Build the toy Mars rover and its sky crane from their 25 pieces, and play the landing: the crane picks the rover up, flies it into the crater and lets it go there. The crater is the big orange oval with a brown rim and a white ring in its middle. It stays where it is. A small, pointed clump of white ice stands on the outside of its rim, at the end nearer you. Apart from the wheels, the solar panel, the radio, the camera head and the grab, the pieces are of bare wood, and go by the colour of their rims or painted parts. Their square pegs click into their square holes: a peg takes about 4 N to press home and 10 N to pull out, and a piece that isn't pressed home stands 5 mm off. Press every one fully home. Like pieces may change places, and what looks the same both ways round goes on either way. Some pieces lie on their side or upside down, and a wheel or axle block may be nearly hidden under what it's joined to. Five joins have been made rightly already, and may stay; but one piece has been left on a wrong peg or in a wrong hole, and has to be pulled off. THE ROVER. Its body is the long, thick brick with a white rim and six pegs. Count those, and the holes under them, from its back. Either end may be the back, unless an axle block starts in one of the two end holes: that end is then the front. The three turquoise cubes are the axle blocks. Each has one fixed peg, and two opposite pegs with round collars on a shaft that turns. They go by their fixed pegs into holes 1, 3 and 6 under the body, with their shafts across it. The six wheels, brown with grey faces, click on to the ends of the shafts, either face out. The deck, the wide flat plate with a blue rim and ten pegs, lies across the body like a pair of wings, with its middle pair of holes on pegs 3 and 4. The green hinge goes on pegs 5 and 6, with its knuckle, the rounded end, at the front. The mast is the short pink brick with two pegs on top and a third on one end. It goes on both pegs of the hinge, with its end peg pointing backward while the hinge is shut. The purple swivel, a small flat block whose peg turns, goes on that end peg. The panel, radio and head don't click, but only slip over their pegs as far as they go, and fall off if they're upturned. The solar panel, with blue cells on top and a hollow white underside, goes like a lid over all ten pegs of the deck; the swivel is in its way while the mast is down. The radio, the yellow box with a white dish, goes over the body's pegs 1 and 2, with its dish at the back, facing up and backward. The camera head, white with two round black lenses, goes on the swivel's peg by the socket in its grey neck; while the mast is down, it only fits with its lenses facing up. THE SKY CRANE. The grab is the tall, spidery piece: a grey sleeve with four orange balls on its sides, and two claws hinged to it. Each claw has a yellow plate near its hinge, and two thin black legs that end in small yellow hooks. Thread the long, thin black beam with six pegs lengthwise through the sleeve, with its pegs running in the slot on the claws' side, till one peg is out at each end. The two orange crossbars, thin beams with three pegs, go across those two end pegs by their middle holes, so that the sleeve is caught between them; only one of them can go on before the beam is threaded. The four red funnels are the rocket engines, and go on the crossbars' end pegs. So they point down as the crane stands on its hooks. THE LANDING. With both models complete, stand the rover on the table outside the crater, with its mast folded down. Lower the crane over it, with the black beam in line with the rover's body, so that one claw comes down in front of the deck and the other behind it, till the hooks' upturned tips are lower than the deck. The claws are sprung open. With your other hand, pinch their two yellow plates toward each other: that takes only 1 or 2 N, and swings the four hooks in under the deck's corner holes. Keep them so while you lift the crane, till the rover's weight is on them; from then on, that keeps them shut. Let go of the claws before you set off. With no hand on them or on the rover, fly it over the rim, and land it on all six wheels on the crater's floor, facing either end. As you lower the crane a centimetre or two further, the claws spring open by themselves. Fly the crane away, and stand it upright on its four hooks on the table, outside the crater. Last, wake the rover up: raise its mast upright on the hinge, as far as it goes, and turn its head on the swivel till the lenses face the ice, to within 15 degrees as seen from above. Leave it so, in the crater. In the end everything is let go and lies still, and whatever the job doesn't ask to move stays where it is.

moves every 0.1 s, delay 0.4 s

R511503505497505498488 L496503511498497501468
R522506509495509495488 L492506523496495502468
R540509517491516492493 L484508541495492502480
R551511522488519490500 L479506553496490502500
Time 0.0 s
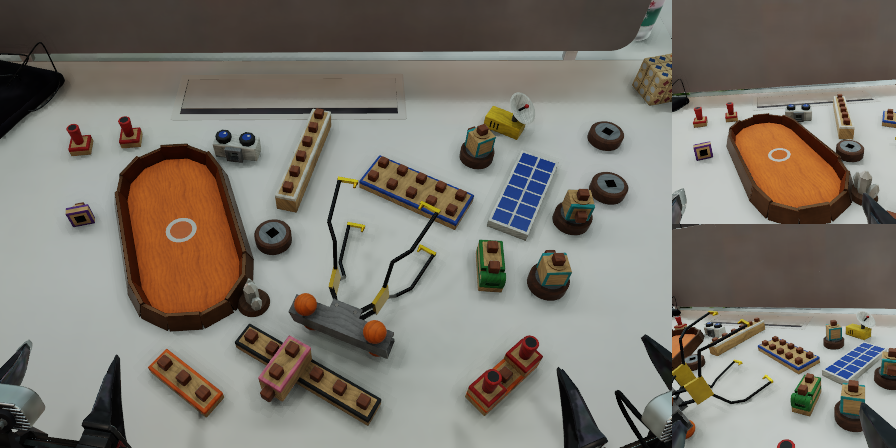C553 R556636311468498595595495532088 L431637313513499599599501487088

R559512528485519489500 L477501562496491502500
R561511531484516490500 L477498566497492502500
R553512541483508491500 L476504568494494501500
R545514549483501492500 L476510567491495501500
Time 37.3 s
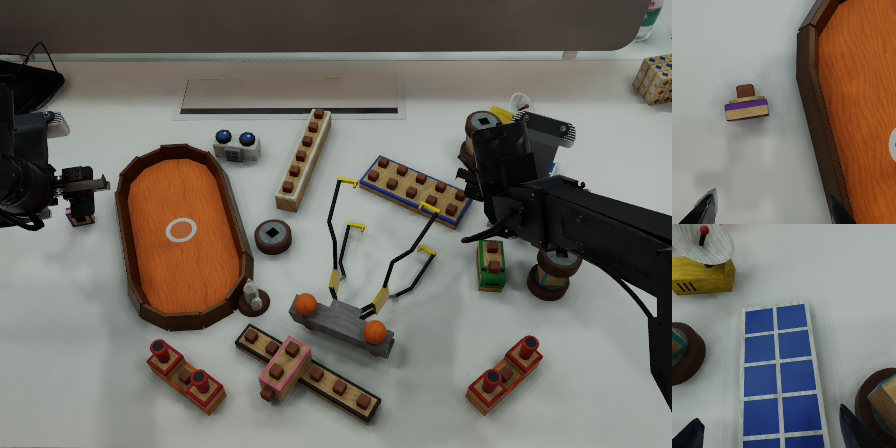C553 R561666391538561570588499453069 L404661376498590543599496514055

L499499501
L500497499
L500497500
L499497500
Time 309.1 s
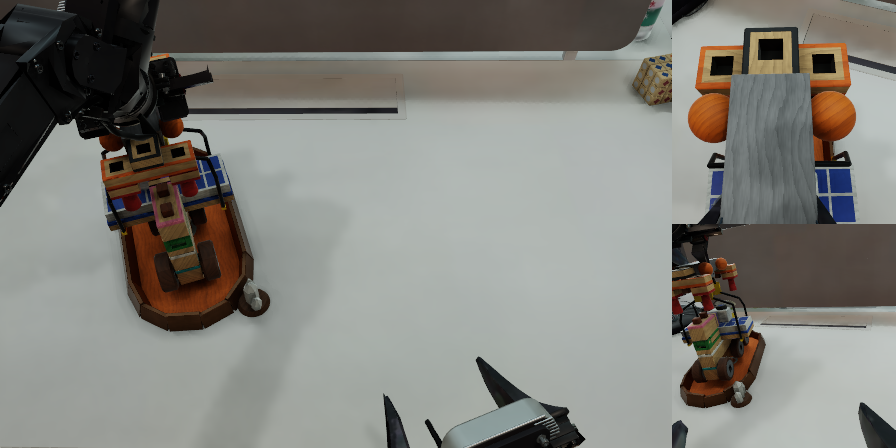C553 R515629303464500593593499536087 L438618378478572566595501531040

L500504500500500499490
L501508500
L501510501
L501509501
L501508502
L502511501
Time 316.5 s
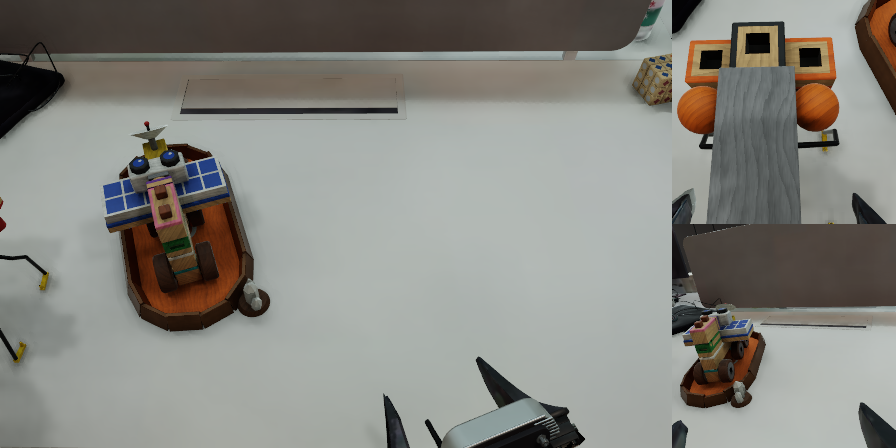C553 R515629303464500593593499536087 L380636343501573569600499500070

L548474512484495488500
L558481515483493489500
L561490516482491490500
L562499516482490493500
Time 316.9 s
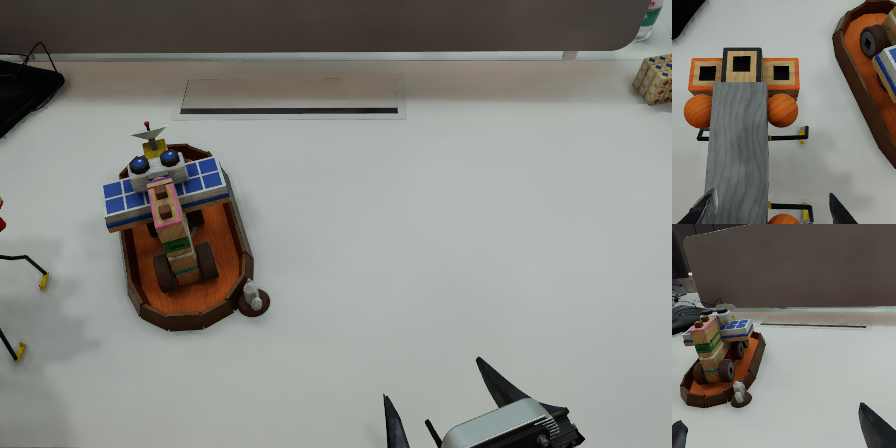C553 R515629303464500593593499536087 L386625342504575565600494500056

L559504517484489496500
L553515515484489499500
L548523514484488501500
L538533512484489503500
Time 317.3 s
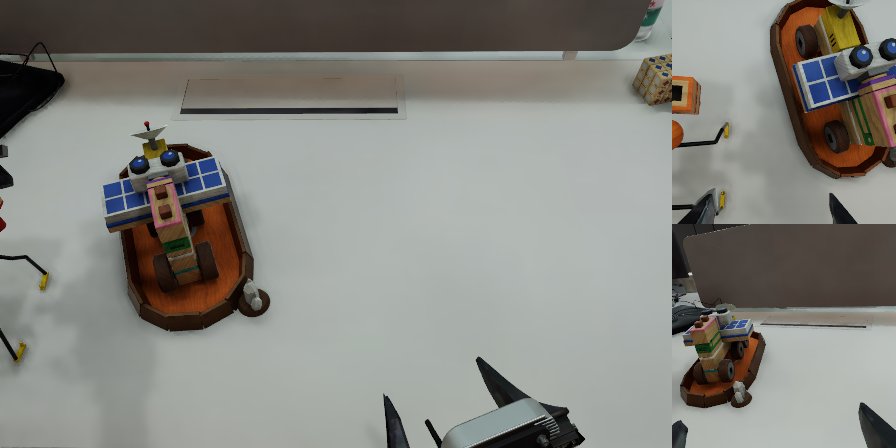C553 R515629303464500593593499536087 L409618350513586550598481506056

L533536510485490505500
L524532507488491505500
L518526506490492506500
L512517504494494505500
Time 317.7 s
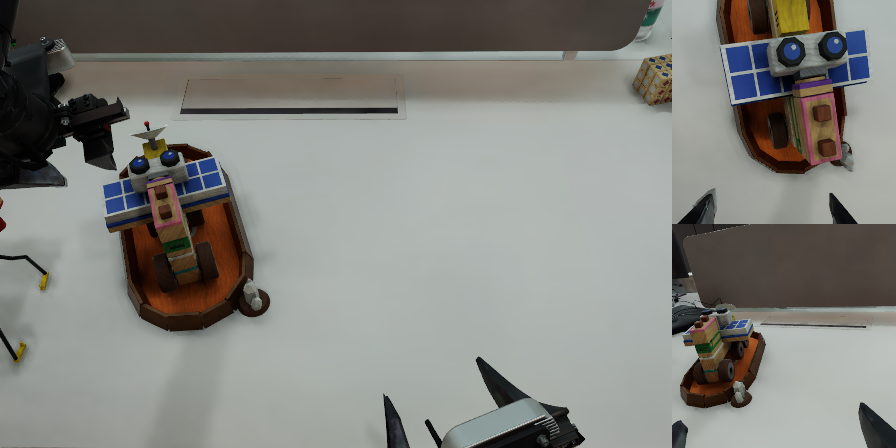C553 R515629303464500593593499536087 L431624358511594533596482519056

L507513502495496504500
L501505500498497503500
L497500499499498503500
L496498499
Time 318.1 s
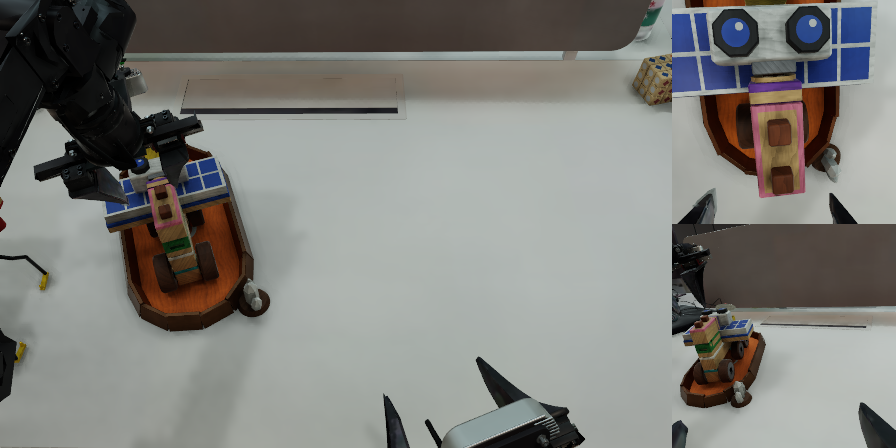C553 R515629303464500593593499536087 L442636362505598519595489530056

L497499499
L497500499
L497500499
L497499499
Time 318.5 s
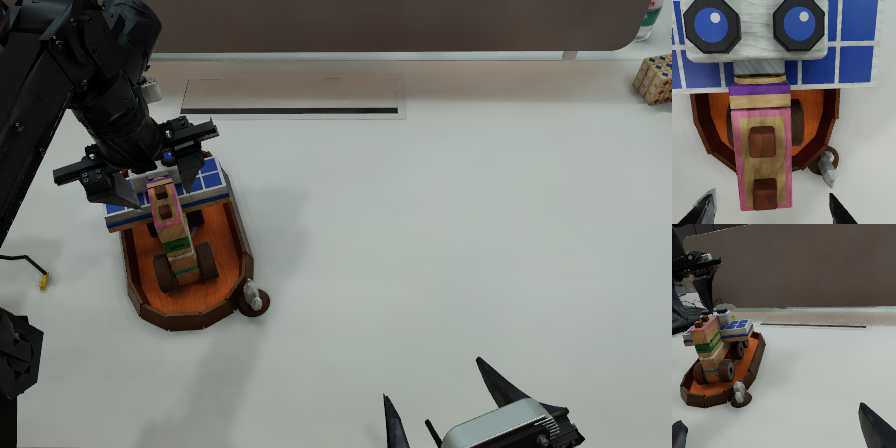C553 R515629303464500593593499536087 L444639362503599516594492532056

L498499499
hold
hold
hold
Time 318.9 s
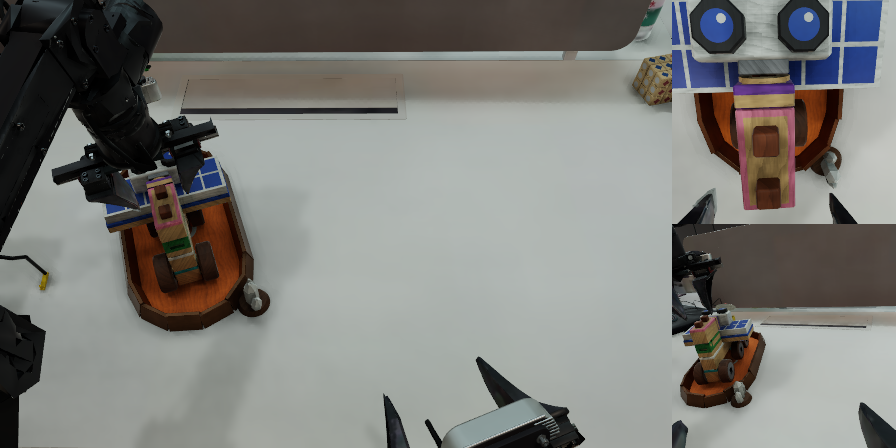C553 R515629303464500593593499536087 L443639362502599516594493533056

hold
L500510500497500500500
L500520500494501501500
L500527500492501501500
L501531499491501502500
L501523499492501501500
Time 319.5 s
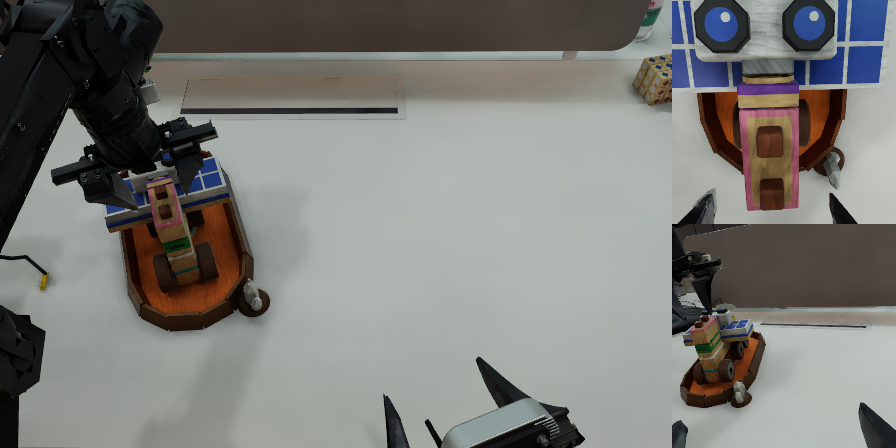C553 R515629303464500593593499536087 L443639362501599515594494533056

L501518500494501501500
L500510499496501500500
L500504499
L500502500499500499463
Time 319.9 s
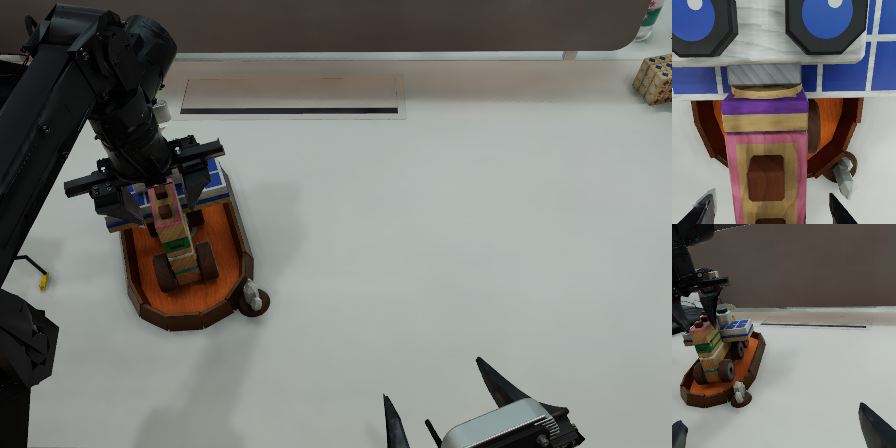C553 R515629303464500593593499536087 L443649362499600506594499533056

L501502500500500499463
L501503500499500499476
L501502500500500499489
L501502500500500500489
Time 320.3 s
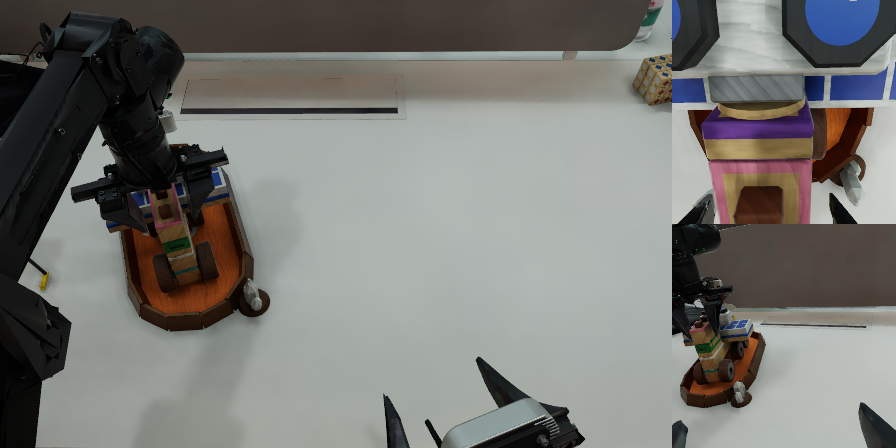C553 R515629303464500593593499536087 L443650362499600503595500533050

L501502501500500500489
L500501501506500502490
L500500500512499504490
L500499501518499506490
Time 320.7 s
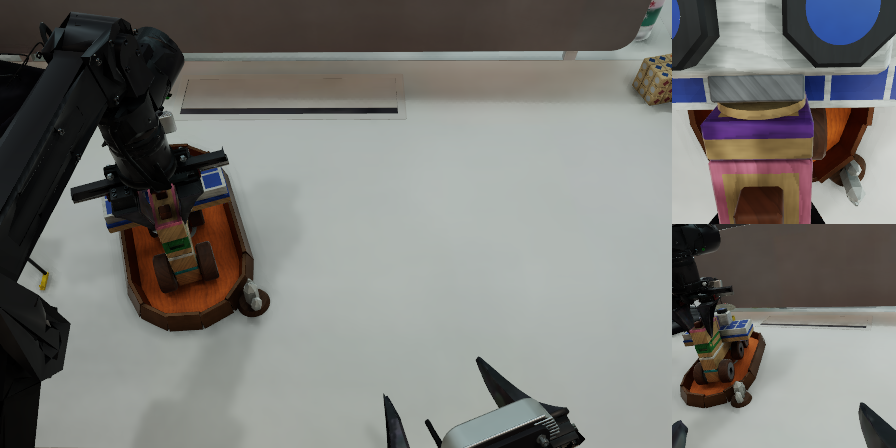C553 R515629303464500593593499536087 L443650361499600503595500533031

L500499502521499507490
L500499504523499508490
L500499504523499508490
L500499504523499507490
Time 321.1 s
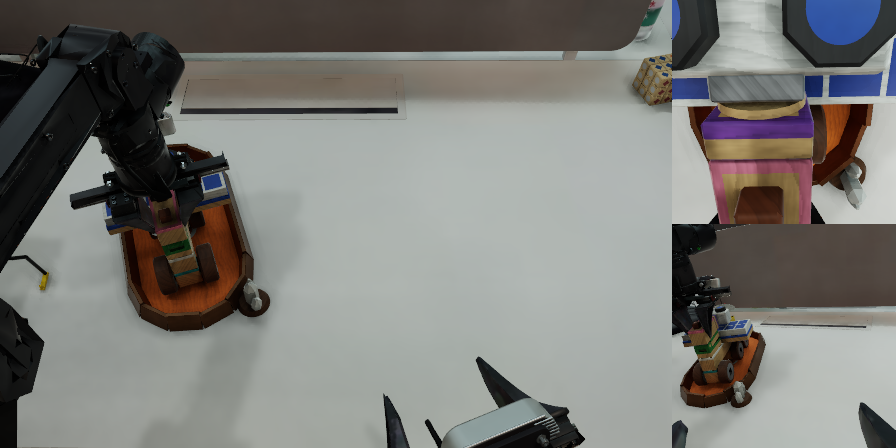C553 R515629303464500593593499536087 L443650360496599512595500532031

L500499504523499507490
L501500503523499507490
L501500501522500507490
L501500499521499507490
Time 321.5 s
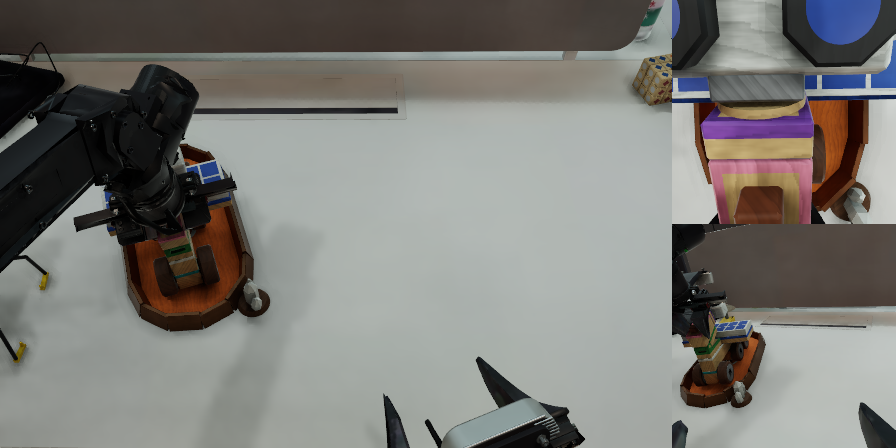C553 R515629303464500593593499536087 L444649359486590540595500532031

L500500499521499507490
L500501498522499507490
L501501497522500507490
L501501497521500507490
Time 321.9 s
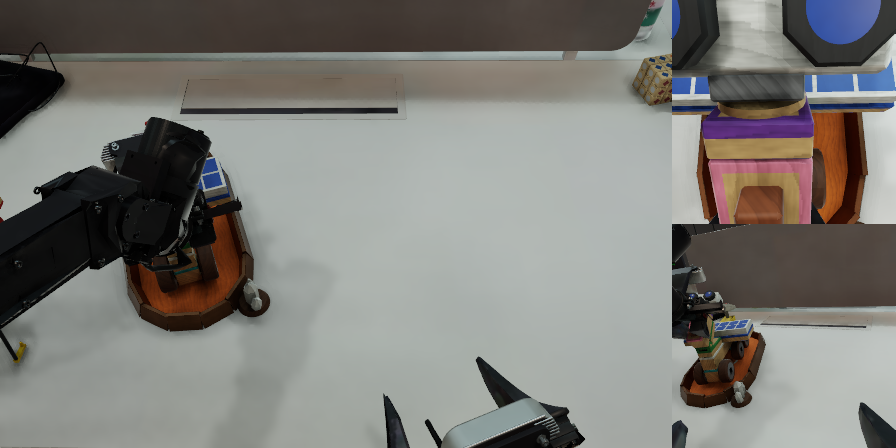C553 R515629303464500593593499536087 L444649359479576561595500532031

L500502497520500507490
L501502497521500507490
L501502496521499507490
L500502496521499507490
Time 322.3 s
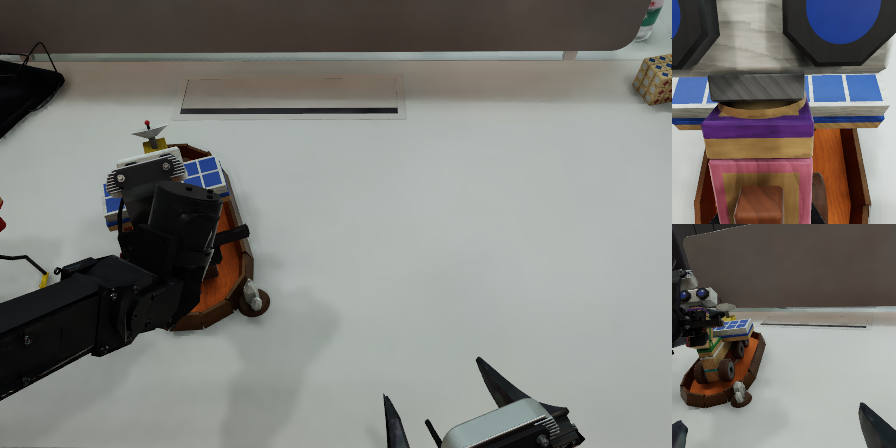C553 R515629303464500593593499536087 L444649358472554580595500532031

L500502496521500507490
L500502496520500507490
L500501496519500506490
L500501496514500505490
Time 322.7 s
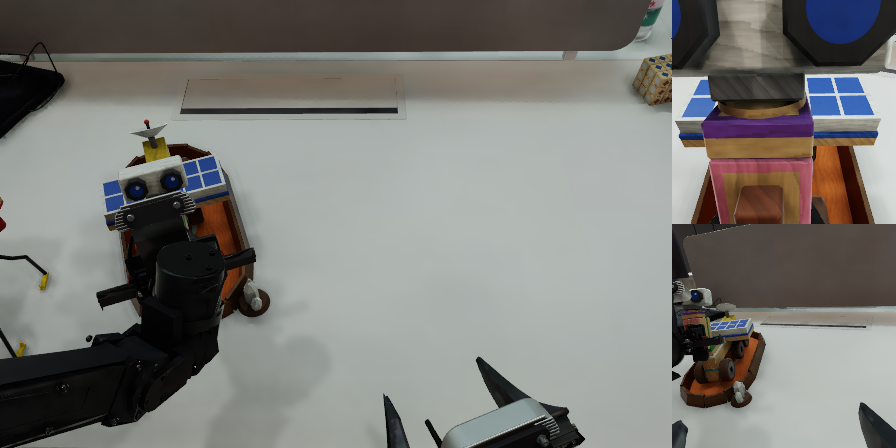C553 R515629303464500593593499536087 L444650357468524592594500533031

L501500496510500504490
L500500497505500502490
L500499498
hold
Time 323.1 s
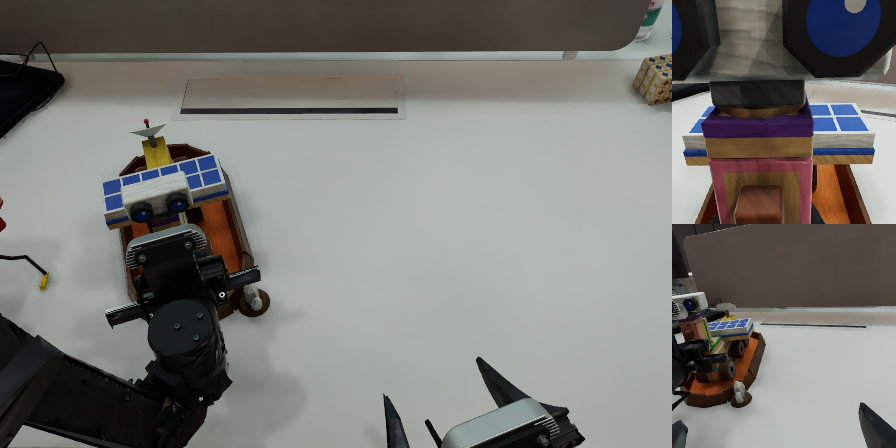C553 R515629303464500593593499536087 L445650357467502594594500533031

hold
L499500499501500500524
L499500499501500500524
L499499499501500500517
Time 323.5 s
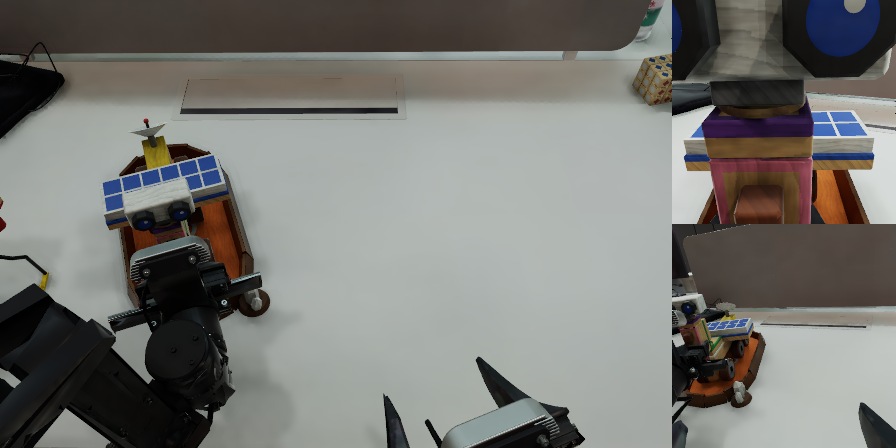C553 R515629303464500593593499536087 L445650356467495594594500533031

L500497500
L502494490
L505490480
R490499507498501499500 L505484469500500500500
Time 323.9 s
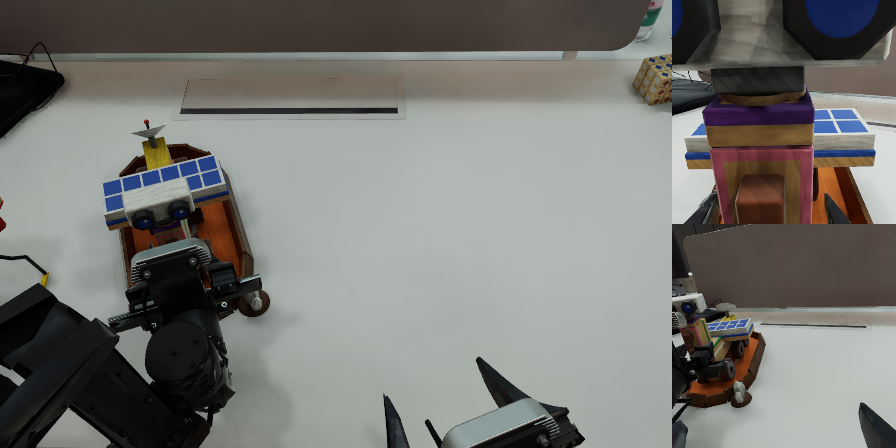C553 R515629303464500593593499536087 L445651356467495594594501533053

R480498514497501499500 L503482463499501501500
R464497524495501498500 L491485460495507506500
R454497530494501498500 L481489458492512510500
R446497535492501497500 L472490454488515512500
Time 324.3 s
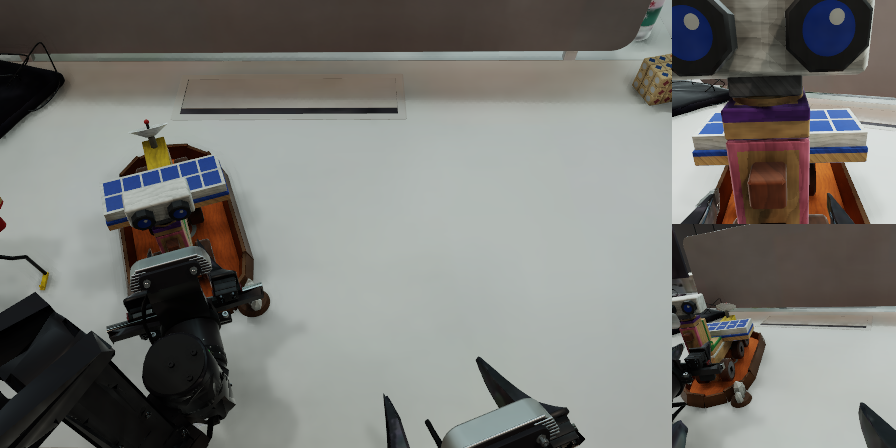C553 R515629303465500594594499535087 L446649351468495595595501532054

R444498538491501497500 L469492449484517513500
R443498539490500496500 L465496453476516514500
R443499538489499496500 L464504458468514516500
R444499538488499497500 L463511466460509511500
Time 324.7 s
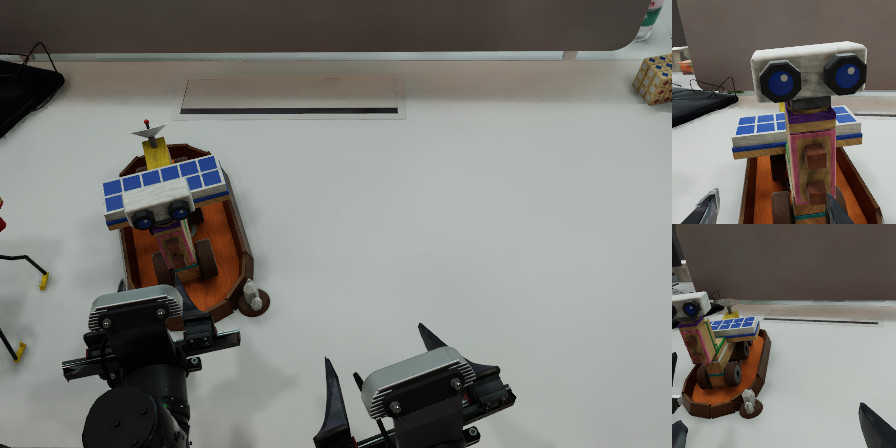C553 R497628314467508594594498533087 L441640332481499598598510519054

R445500537488500497500 L463511471458504504500
R450501534488500496500 L465505483462498493500
R455501530489500496500 L467500493468494486500
R465501524490500497500 L472497503477493483500
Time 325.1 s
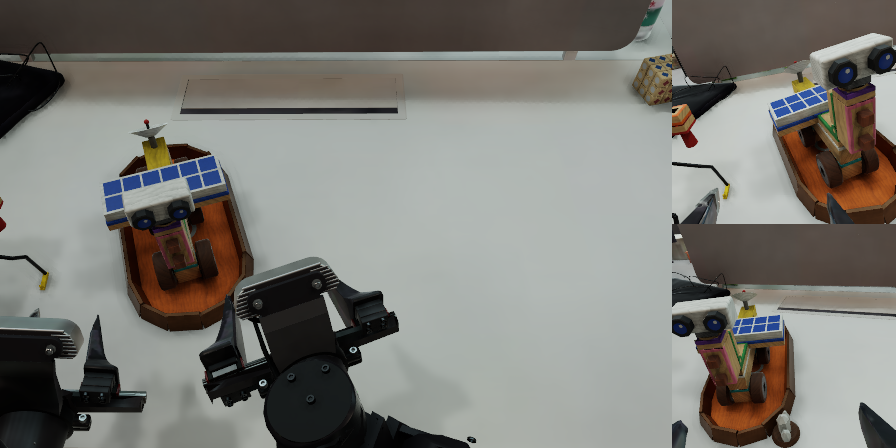C553 R477626327468519593594498533087 L427633319493519598597523503054

R472502520492500498500 L476495507483494482500
R481502514494500498500 L483495507489496485500
R487501510495500498500 L489495505493497488500
R494500504497500499500 L496498502497499494500
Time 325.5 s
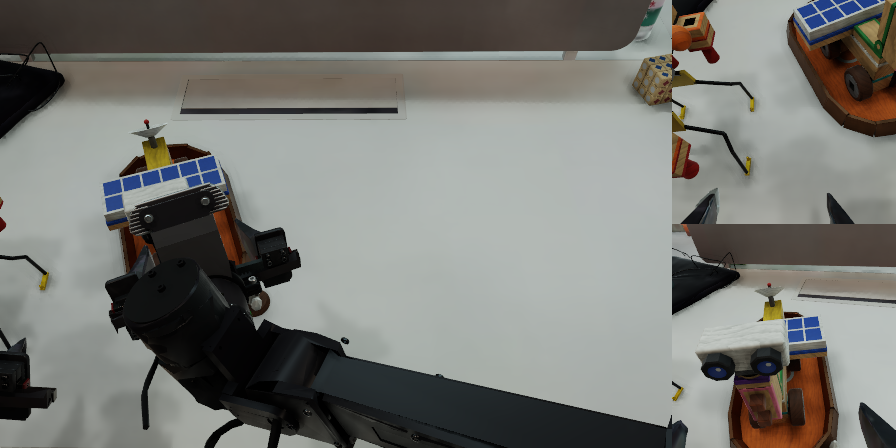C553 R457625340468533589594499534087 L412632314492559580599513501054

L501499500499501497500
hold
R501498501
R501498501
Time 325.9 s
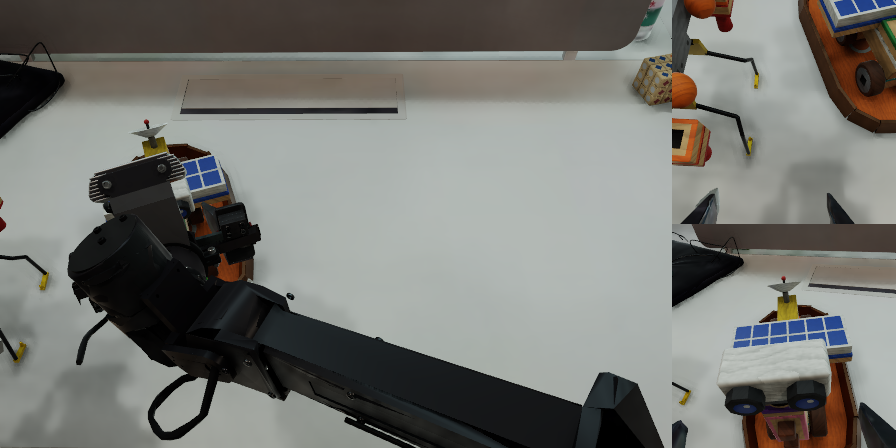C553 R449626345469540586594499534087 L405631317499570571600496506054

R501498500
hold
hold
hold
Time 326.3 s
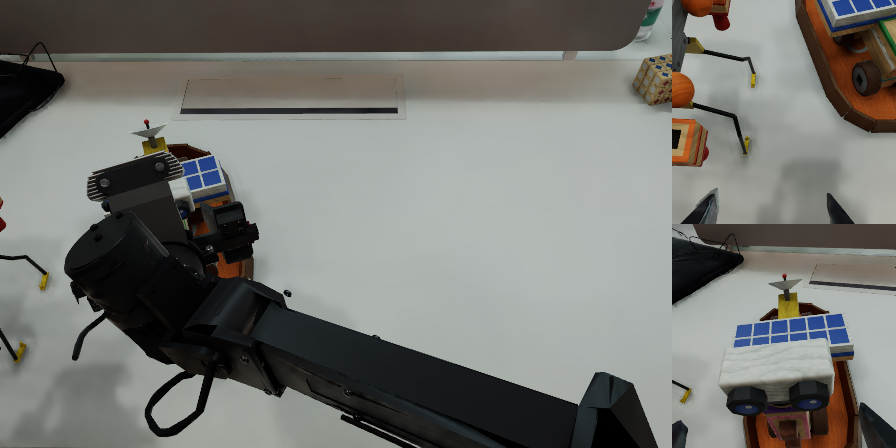C553 R449626345469540586594500534087 L405631317500570571600495506054

hold
R498502509
R495506518500501499500
R493511524
R493515523
R494512517
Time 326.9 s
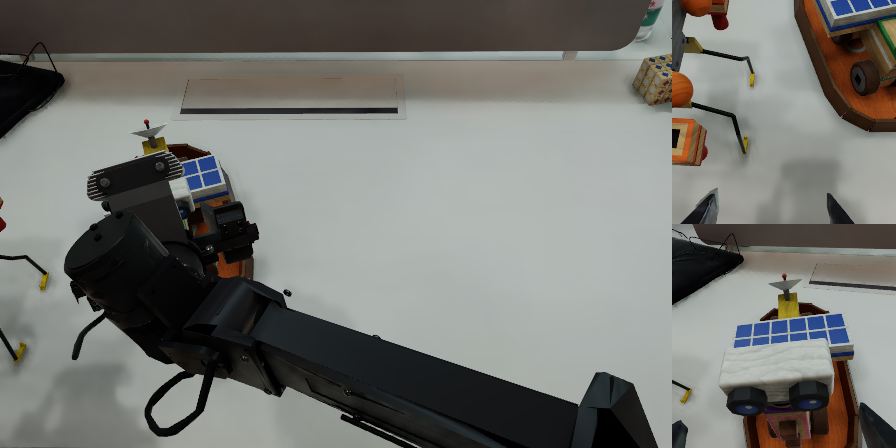C553 R449626346469540586594500534087 L405630317500570571600495505054

R495507512
R497503506
R498502501
R499502500500499499470
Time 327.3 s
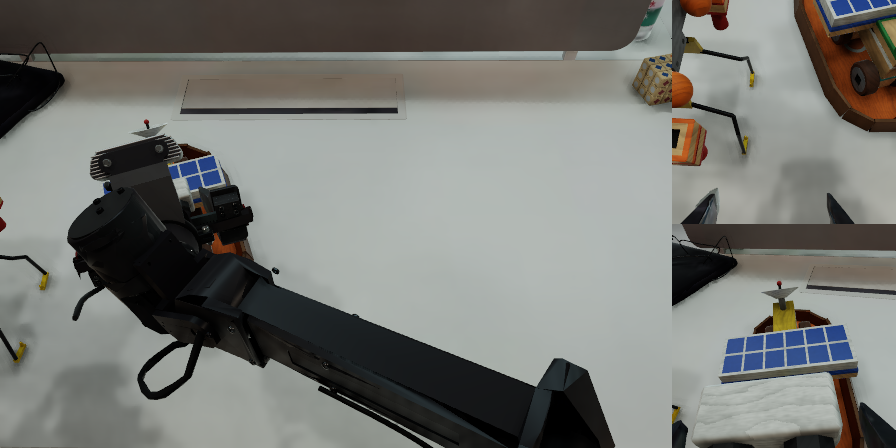C553 R447630354471541587595500532087 L406630317500570571600495505054

R499501500500499499470
R499501500500499499482
R500501500500500499488
R500501500500500499488
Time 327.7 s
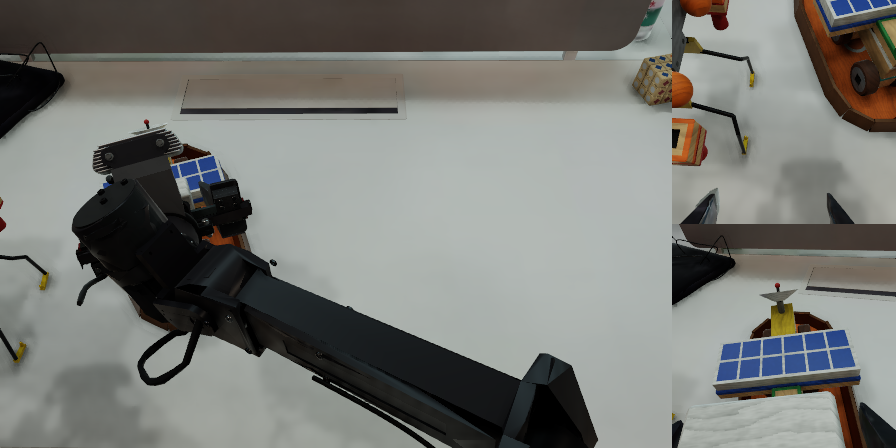C553 R446631356470541586595500532082 L406630317500570571600495505054

R500501500500500499488
R500500500500493499490
R500499500501486500490
R498500499500477500490
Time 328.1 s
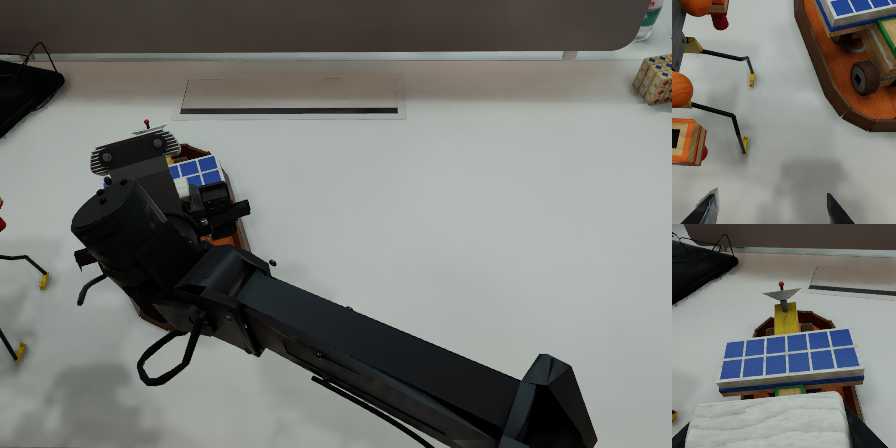C553 R446631356469541586594500534070 L406630317500570571600495505054

R497500498501473499490
R497499498501471499490
R497499498501471499490
R498500497501471498490
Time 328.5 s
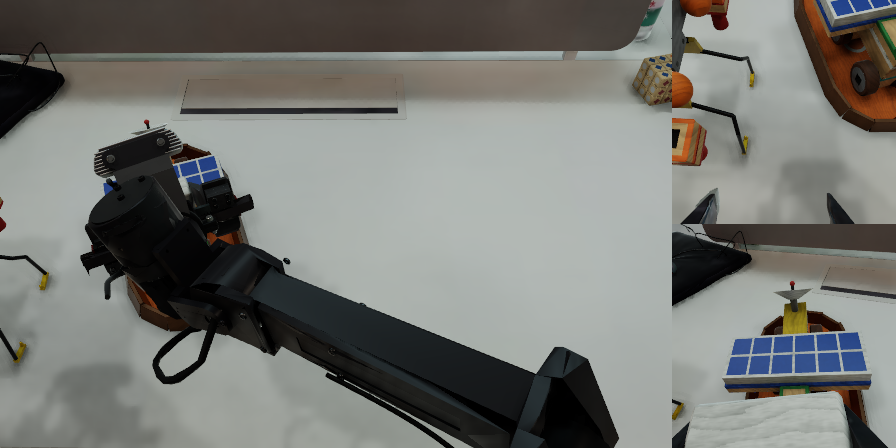C553 R445631356460540582590500544070 L406630317500570571600495505054

R498501496501471498490
R498501496501471498490
R499501495501471499490
R499501496501472499490
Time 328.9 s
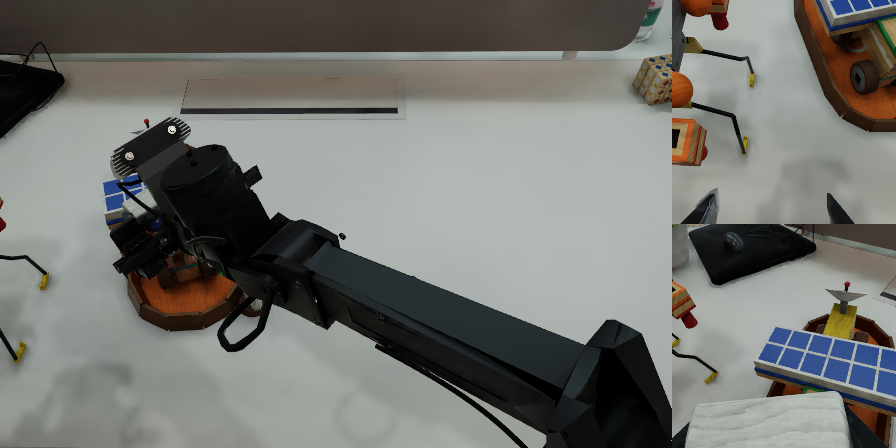C553 R445631356432541561567499575070 L406630317500570571600495505054

R499501496501474499490
R500502496501480499490
R500501495500486499490
R500501496500492499490
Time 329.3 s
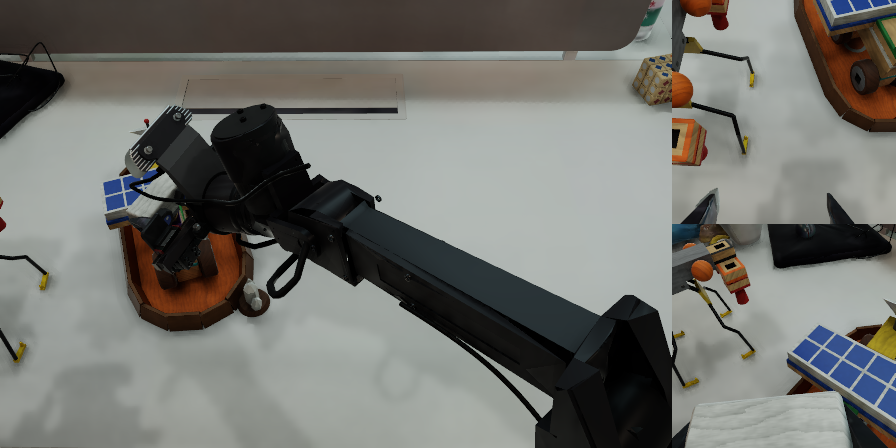C553 R444631355415541534537499593070 L406630317500570571600495505054

R501501497499496500490
R501501498
R500501498
R500501498
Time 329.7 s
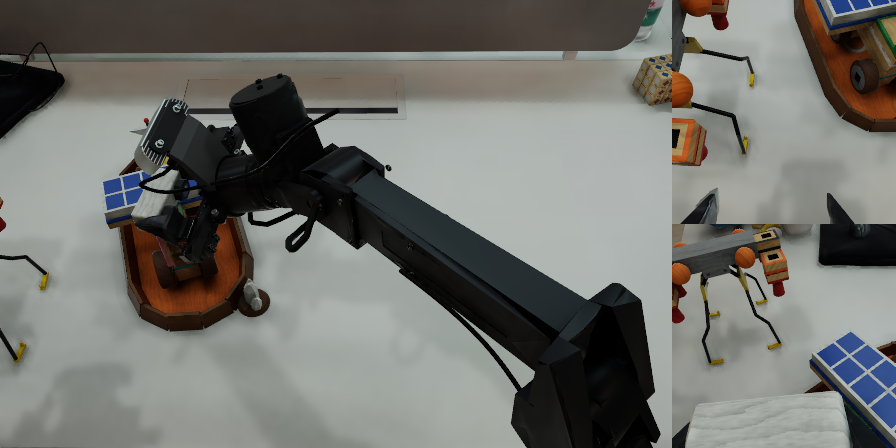C553 R444631355411541519520497598070 L406630317500570571600495505054

R500501498
R500501498
hold
hold
hold
